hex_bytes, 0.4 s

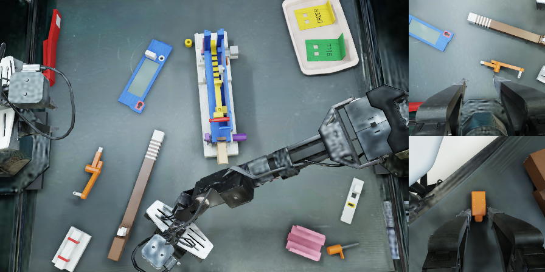R -95 857 -50, -42 73 -54, -78 0 62, 17. L -283 651 197, 47 88 4, 7 1 -100, 31. Camera 874, -1 97 24, 100 1 0

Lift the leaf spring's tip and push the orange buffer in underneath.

97B8265AA7C8809931FFFA5C76799A8639F77027A6
